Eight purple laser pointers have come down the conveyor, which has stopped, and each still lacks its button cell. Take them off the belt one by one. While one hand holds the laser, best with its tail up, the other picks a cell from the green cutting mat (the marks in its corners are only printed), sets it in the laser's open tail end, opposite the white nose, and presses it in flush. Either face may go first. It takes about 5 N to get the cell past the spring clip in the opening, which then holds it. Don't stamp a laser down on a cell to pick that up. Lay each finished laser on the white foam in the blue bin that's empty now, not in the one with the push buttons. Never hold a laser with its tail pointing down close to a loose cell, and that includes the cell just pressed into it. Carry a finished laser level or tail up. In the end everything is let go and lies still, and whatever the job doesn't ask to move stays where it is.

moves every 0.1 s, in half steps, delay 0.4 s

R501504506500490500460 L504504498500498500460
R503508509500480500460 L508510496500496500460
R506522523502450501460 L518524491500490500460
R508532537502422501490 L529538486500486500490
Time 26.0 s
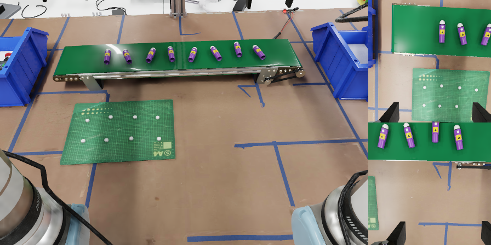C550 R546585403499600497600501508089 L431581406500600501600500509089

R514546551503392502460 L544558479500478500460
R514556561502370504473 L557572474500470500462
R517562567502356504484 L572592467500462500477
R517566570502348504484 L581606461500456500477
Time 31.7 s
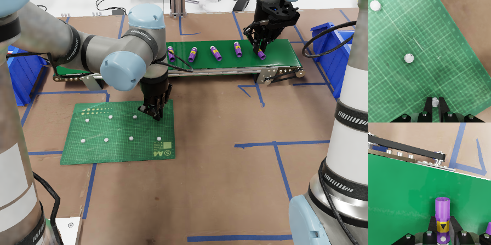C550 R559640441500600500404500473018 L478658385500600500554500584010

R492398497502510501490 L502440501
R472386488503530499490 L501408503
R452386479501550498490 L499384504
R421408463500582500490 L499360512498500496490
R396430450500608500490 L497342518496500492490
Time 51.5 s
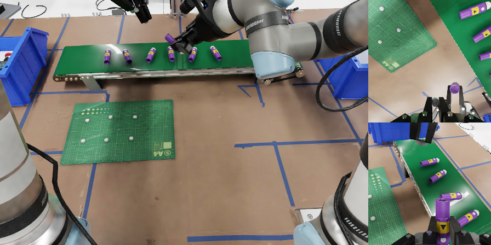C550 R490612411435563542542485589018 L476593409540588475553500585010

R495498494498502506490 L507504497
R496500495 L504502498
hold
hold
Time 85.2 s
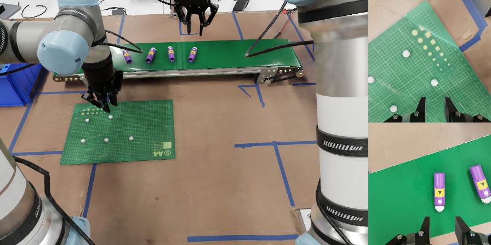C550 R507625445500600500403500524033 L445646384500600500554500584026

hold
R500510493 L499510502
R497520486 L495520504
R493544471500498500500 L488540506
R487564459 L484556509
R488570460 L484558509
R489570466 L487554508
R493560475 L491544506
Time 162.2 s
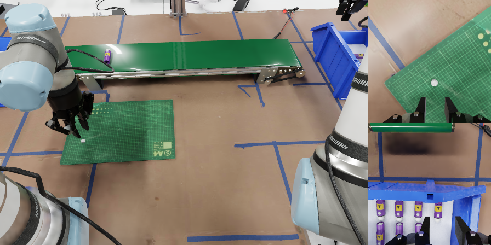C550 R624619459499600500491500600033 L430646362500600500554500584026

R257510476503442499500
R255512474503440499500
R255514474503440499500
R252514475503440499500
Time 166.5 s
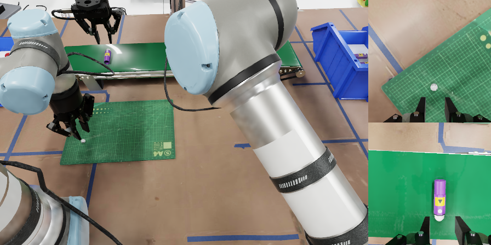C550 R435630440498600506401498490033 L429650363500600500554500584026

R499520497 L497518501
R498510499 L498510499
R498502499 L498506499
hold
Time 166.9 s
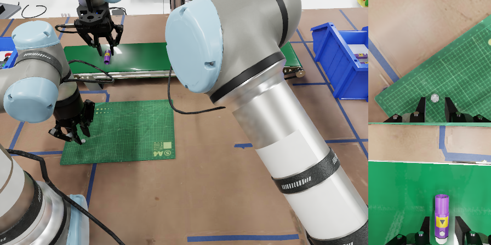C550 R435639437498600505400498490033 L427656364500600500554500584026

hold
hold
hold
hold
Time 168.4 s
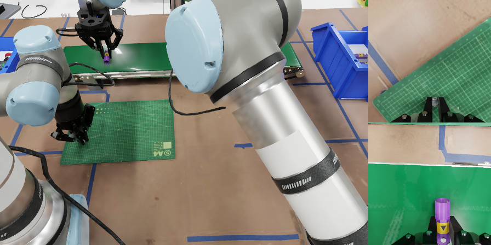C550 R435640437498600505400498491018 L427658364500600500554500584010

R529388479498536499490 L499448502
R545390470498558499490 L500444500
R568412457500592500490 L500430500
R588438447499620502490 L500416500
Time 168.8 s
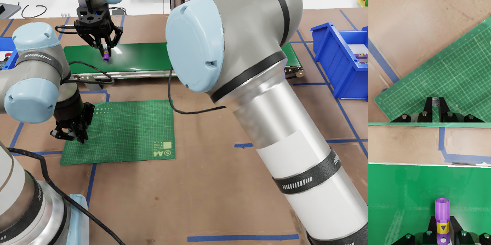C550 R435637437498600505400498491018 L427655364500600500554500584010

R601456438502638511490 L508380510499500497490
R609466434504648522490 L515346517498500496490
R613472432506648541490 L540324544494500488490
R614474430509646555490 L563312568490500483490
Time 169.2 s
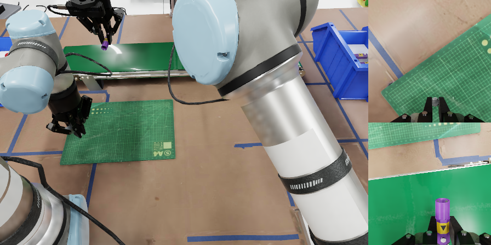C550 R440624433499600505401498513018 L427649364500600500554500584010

R611476431509638574490 L590324599484500474490
R608476431508632591490 L613338622481500468490
R605476432503622604490 L629356640477500462490
R604474431499614614490 L638368651476500461490
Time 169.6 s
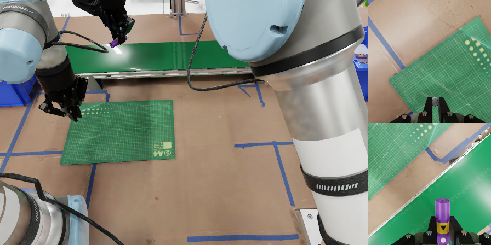C550 R452619426494600508426490566018 L429632367502600498554500584010

R601472431493604619490 L642374657474500460490
R601470431485596623490 L644378660472500459490
R592472437481578616490 L642392649474500460490
R583472443479564607490 L643404638476500461490
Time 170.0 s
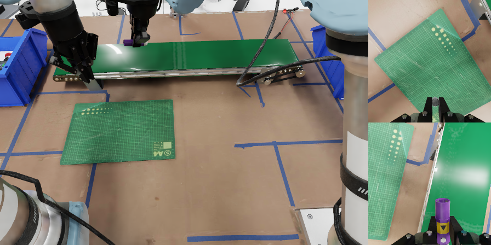C550 R465616419469592523480470593018 L442612380514599491554500584010

R565478452483546585490 L638442600480500469490
R549482464486532563490 L632474566485500475490
R533490474489520541490 L607502532490500483490
R520496485493512524490 L581516510494500491490
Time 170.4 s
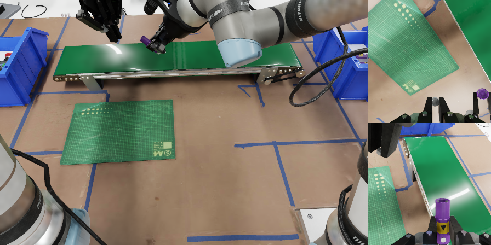C550 R476613412440570539534478592018 L459597399531593480554500584010

R510500492496506512490 L552518499496500495490
R505502496498502506490 L530514499
R503504499 L516508499
R503504499 L507506497
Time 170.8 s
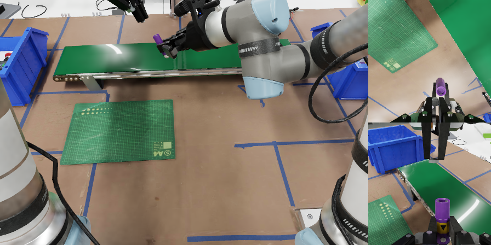C550 R483610407428552545552497586018 L474593409541588474554500584010

R503504499 L504504498
L501504498
hold
hold
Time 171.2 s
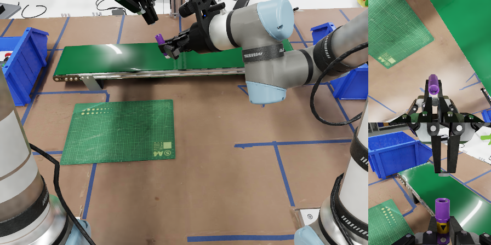C550 R483610406427550546553500585018 L479594409542587473554500584010

hold
hold
hold
hold
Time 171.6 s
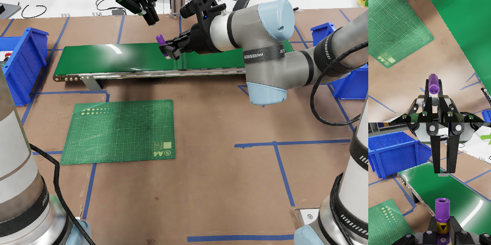C550 R484610406427550546553500585018 L480594409542587473554500584010

L503508499502500504490
L505518496504498505490
L509530494506498509490
L511536491508500510490
L511532491507500507490
L511528491505500506490
L510522492
L509518494
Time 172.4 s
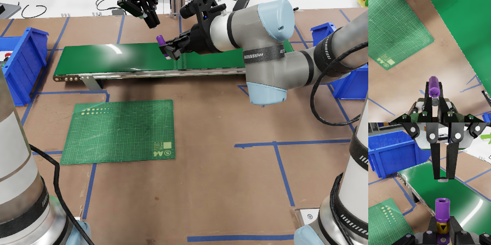C550 R484610406427550546553500585018 L480597408541588474553500585010

L506512495
L504506498
hold
hold
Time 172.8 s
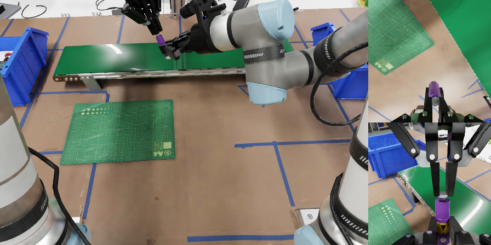C550 R484610406427550546553500585018 L481601407538589476553500585010

hold
hold
hold
hold
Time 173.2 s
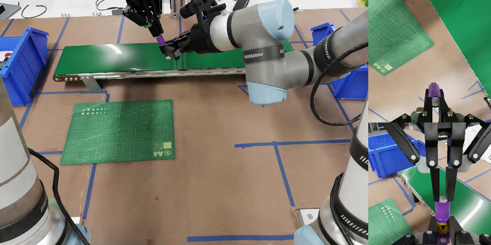C550 R484610406427550546553500585018 L482602407538590477553499585010

L502500497
L503498495
L503498495
L503498495
L503500495500500500514
L502500497500500500509
L502500497498500499509
L504500498498500499509
L501494498498500499507
L497488501
L491488506
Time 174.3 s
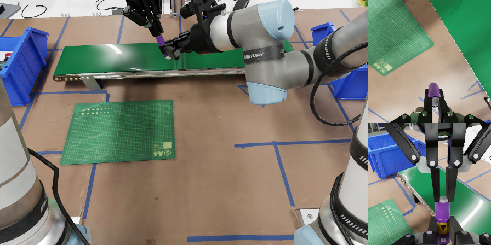C550 R484610406427550546553500585018 L482602407538590477553499585011

L486490510
L488492511502500501481
L490496508502500501481
L494500505502500501481
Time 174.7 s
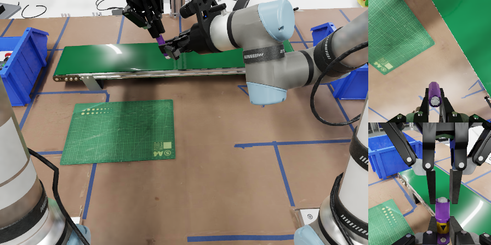C550 R484610406426550546553500585018 L482602407538589476553500585019

L498504503
L501506503500500500490
L503510499
L504512498
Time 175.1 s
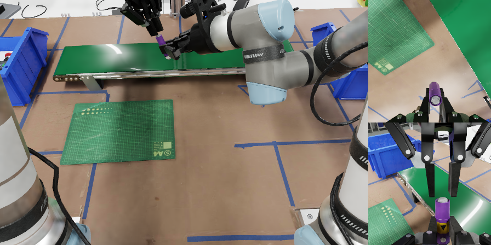C550 R484610406427550546553500585018 L481601407538589476553500585015

L504512498
L504508498
L504506498
L501504498
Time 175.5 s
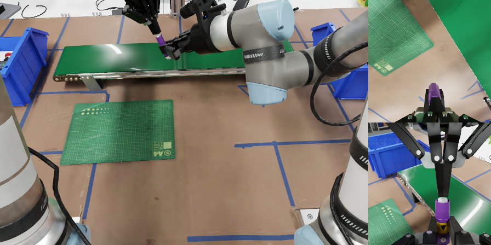C550 R484610406427550546553500585018 L481601408538589476553499585000

hold
hold
hold
hold
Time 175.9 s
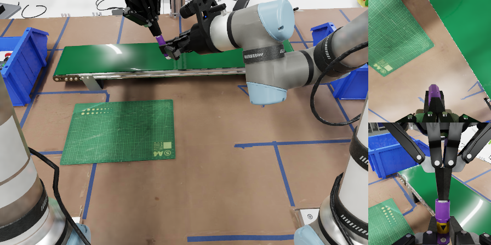C550 R484610406427550546553500585018 L481602408538589476553499585000

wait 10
L497490501
L492480504
R511498505499500497490 L484472509
R526500508499500494490 L475464515
R569504523497498486490 L451458532506500509500
R605506534496496478490 L430456544510500517500
R652508547496492468490 L404470562522500535500
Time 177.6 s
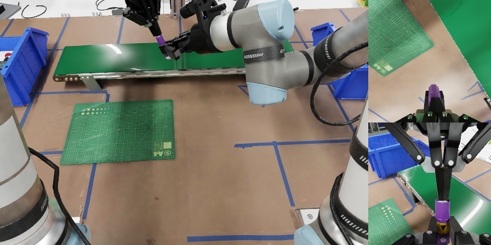C550 R484610406426550546553500585018 L481602407538589476553500585000

R686508558493490461490 L383486575532500552500
R711508563491488457490 L379498577537500559500
R727506569490488454490 L382502576540500562500
R734506569490486454490 L406502562534500550500
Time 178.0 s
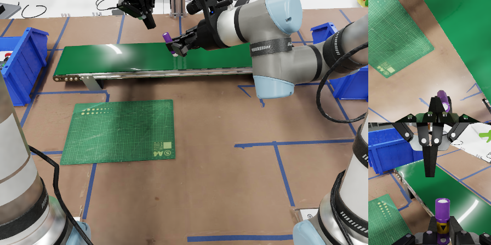C550 R490610409429553545552497585018 L476598410536591477553500585000

R737506569490484454490 L427502547526500540500
R740504568489484453490 L452500530518500527500
R740504568487482455490 L470498518511500515500
R740504568487482455490 L483496510506500509500
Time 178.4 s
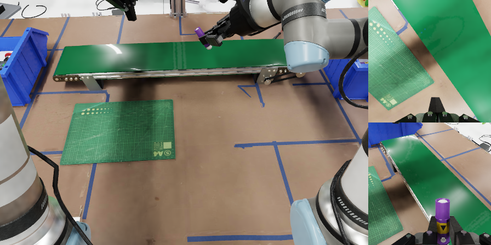C550 R514610417437566541547491588018 L463598419514599490554500584000

R740504568486480454490 L492496504
R740506568485480455490 L496494502
R742506568485480455490 L499494502
R742506568482480456490 L499494502
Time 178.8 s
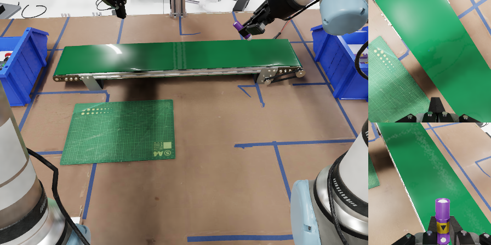C550 R542611426449579534539486591018 L456599423501600499554500584000

R742506568482480456490 L499496502
R741506569481478458490 L499496502
R740506568481478458490
R740506568480478459490
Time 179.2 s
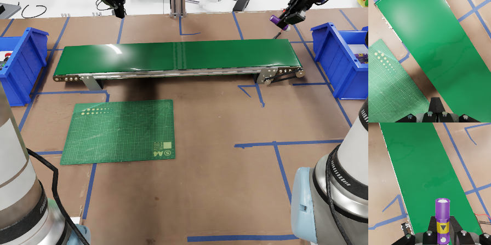C550 R571611435462589527529484594018 L455599424500600499554501584000

R740506568480478459490
R740510568477478460490
R740512568477478460490
R715540561479480464490
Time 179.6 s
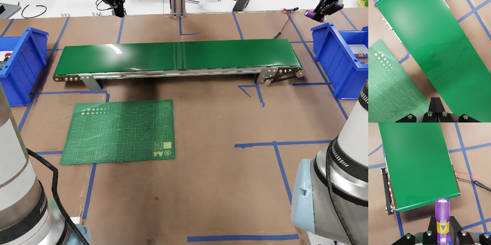C550 R600611444477596518518486597018 L455598424500600500554500584000

R694568554480482469490
R645618540484486477490
R606660527487490484490
R566682517491494489490
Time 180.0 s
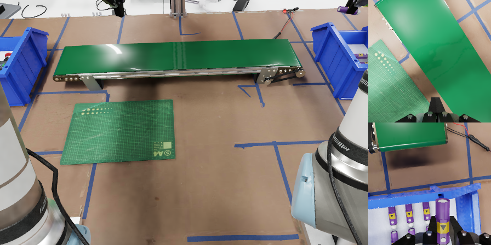C550 R628612453493599509507492599018 L455598424500600500554500584000

R539690507495498494490
R520668499
R509642494
R505608493
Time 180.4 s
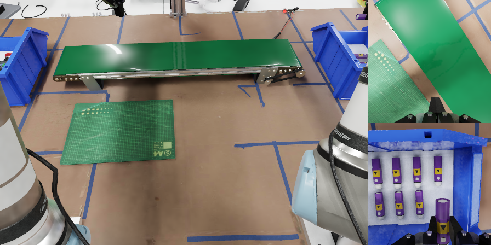C550 R648623459504600502500498600018 L455598424500600500554500584000

R502584494
R502556494
R502536494
R500522493497500501515 L501500498500500500540
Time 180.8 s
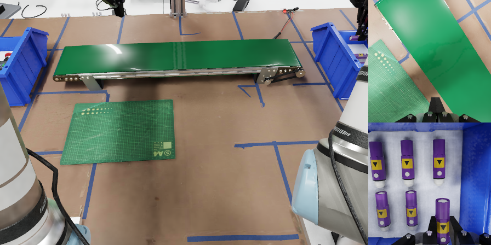C550 R651643461506600501499499600018 L455598424500600500554500584000

R500514493497500501515 L501500498500500500540
R500510493497500501515 L500500500500500500540
R501504496498500499515 L500500500500500500540
R499502497498500499509 L502498501500500500540
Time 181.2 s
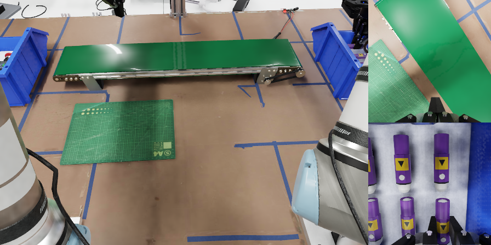C550 R651650461506600501499499600018 L455598424500600500554500584000

L502498501500500500525
L502498501500500500511
L500498500500500500510
R499496502
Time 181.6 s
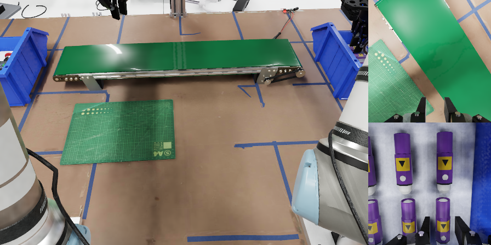C550 R651652460506600500499500600032 L455598424500600500554500584032

R499496502
R501496503
R501496503
R501496503
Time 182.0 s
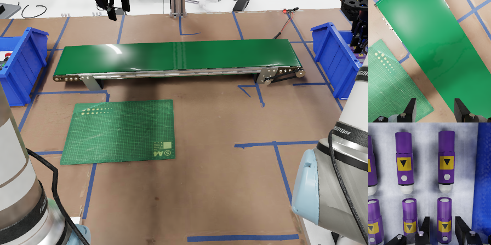C550 R651652459506600500499501600033 L455598424500600500554500584050

R502482501
R500468500
R500422500
R500384500
R500338500501500503500
R500306500501500506500
R501304498500500507500
R502312497500500510500
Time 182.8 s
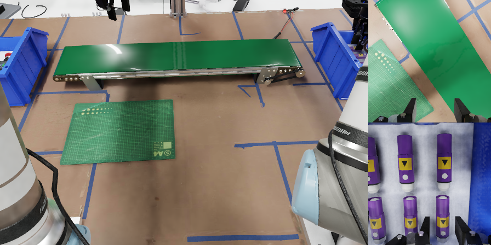C550 R651648460506600500499500600033 L455598424500600500554500584050

R501350496500500510500
R501386496499500509500
R499428497500500507500
R501458498
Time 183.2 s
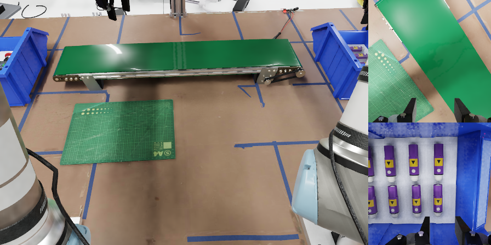C550 R651627460504600500499500600033 L455598424500600500554500584050

R501478498
R501490498
R501494498
hold
